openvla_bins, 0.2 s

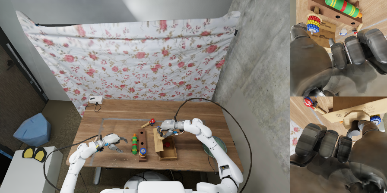R 124 287 1148, -19 72 67, 60 62 -51, 16, tips -54 -150 232, -53 -175 233, -29 -144 135, -8 -146 131, 11 -151 124. L -163 382 1160, 46 67 58, 34 -74 59, 62, tips -75 131 225, -76 204 225, -32 151 125, -12 153 123, 9 160 116. Camera 1332, 0 -67 -75

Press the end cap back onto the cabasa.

105 135 127 128 122 122 0 128 128 128 128 128 128 128 128 128 128 128 128 128 128 128 128 128 128 128 128 128 173 128 128 128 128 128 128 128 128 128 128 128 128 128 128 128
